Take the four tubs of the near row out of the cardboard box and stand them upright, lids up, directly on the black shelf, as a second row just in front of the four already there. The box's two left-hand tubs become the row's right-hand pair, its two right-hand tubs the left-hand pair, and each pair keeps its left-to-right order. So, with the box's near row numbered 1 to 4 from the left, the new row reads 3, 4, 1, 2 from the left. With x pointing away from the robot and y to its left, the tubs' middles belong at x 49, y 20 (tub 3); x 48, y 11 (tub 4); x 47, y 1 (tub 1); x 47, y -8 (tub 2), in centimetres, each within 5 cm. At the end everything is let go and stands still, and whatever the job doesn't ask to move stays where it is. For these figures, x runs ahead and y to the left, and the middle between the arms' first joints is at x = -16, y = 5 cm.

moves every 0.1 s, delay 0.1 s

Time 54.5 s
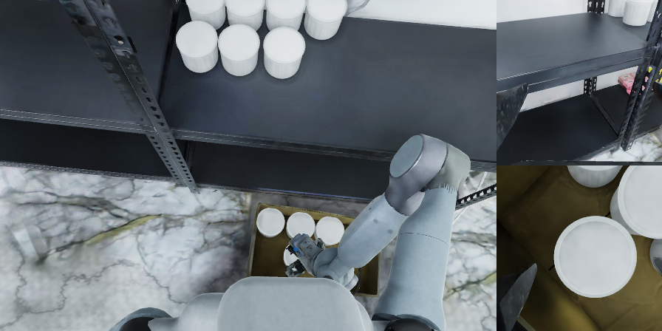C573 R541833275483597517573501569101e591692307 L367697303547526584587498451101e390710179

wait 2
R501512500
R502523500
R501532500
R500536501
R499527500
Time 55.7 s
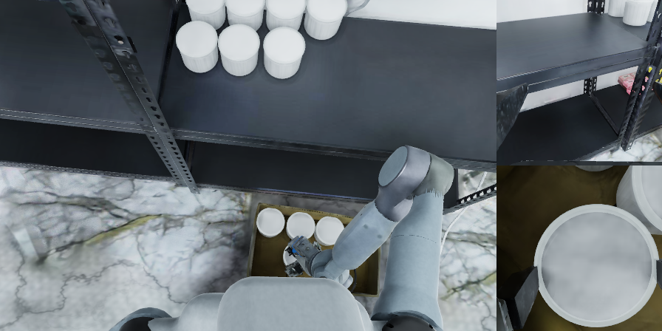C573 R541847275483597516573501569089e589703306 L367697303547526584587498451101e390710179

R499500500500500500460
R499493499
R499485498
R498471496
R499461494
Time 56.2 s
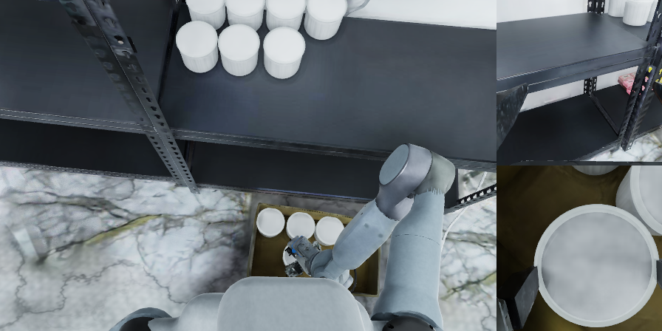C573 R541844275484597517573500569089e589699306 L367697303547526584587498451101e390710179

R499450494500493501490
R499443495500487501490
R499440502500485500490
R498440507500484500490
R494443518501485500490e511426485
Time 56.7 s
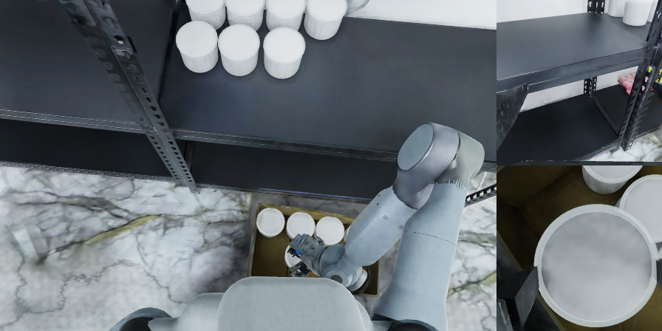C573 R540818274481597513559501581089e591675307 L367697303547526584587498451101e390710179

R492446525501486500490e513428477
R487448533501487501490
R488449536502487501490
R492446531502486501490
R496443526502485501490
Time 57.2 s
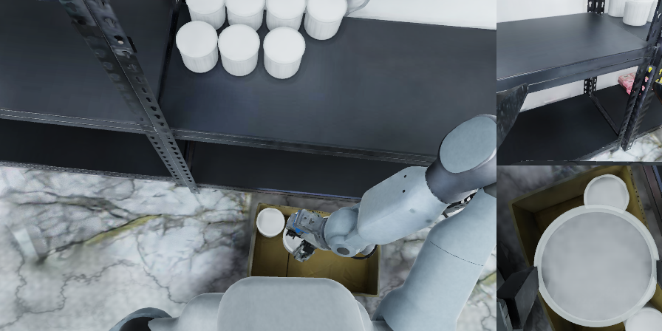C573 R537795284478597507539502592089e593642297 L367697303547526584587498451101e390710179

R500441520503485501490
R502441516503485500490
R504441510502489500490
R504441510502494500490e521468438
R505440508502499500490e520474436
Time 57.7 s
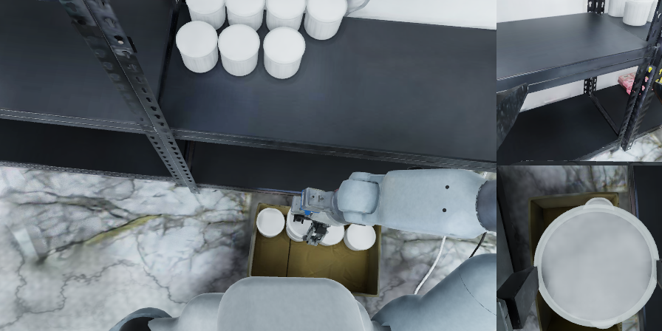C573 R538763292477597501512502599089e598614268 L367697303547526584587498451101e390710179

R504440506
R505440506502502501490
R506440507502502501490
R506440509502502501490e493485440
R506440511502502500490e484486445
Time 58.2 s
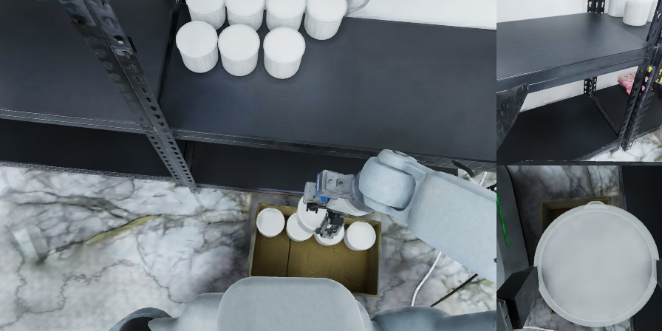C573 R541734292477597500513503599089e603605237 L367697303547526584587498451101e390710179

R508441515503503500490
R508441517503503500490
R508443522e480492475
R507444527e474490486
R507451537502502500490
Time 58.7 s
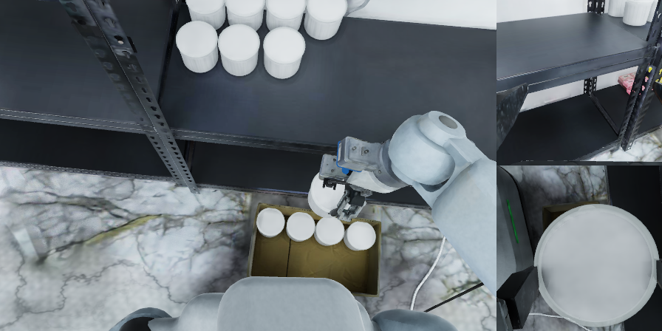C573 R545705298477597501516502599089e596601220 L367697303547526584587498451101e390710179

R506457545
R505466542501502500490
R504472537
R502484521
R501494509
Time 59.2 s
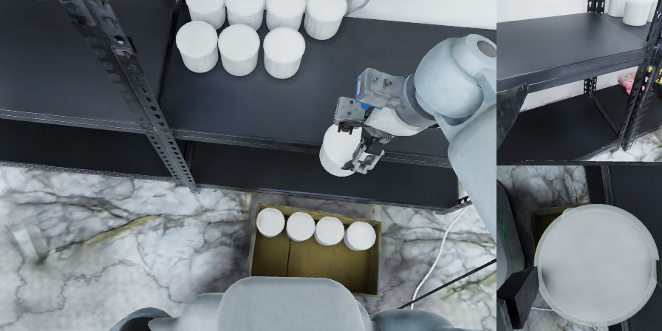C573 R548688315477597503518501598089e589598227 L367697303547526584587498451101e390710179

hold
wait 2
R500499505e499500504
R499499520500502500490e496500517
R499500540500503500490e491501535
R498503557500504500490e487504550
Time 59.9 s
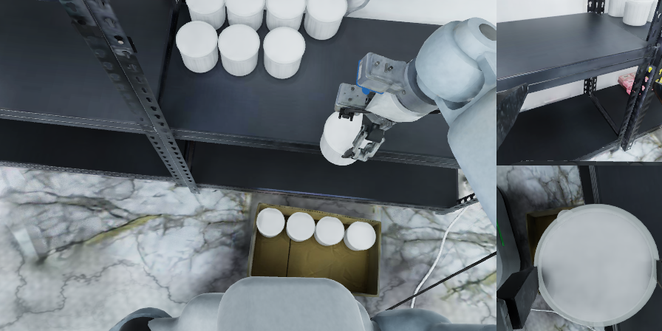C573 R548687322477597504520501598089e588599234 L367697303547526584587498451101e390710179

R497508570500505500490e484510562
R496515576500506500490e482517568
R495521577500506501490e482524569
R493527574500505501490e482530566
R493530566500504500490e483533560
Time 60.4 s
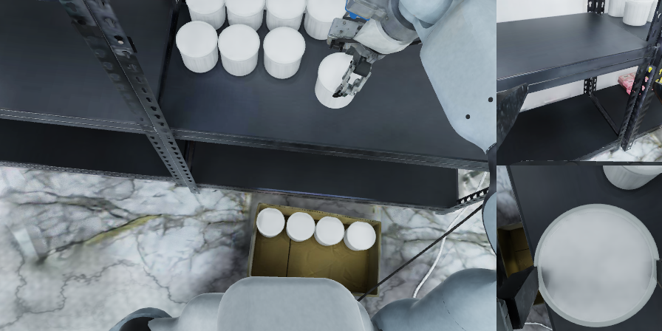C573 R548693357477597506528501596089e581606264 L367697303547526584587498451101e390710179

R492530554500503500490e485532549
R493525540e489527536
R496516524e494517521
R498506511e498507508
R499500503
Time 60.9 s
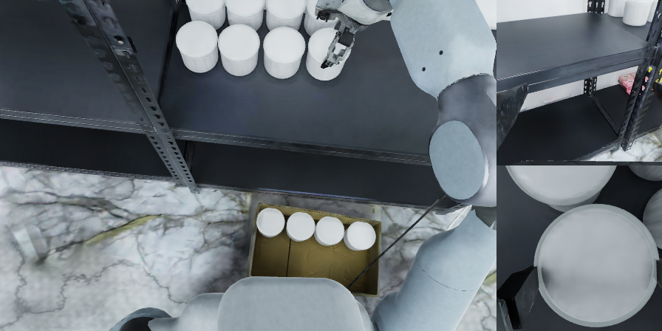C573 R546705377478597506531501595089e576619284 L367697303547526584587498451101e390710179

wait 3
R500502500
R500504500
R500506500
R500507499e510502501
R500507499e511503501
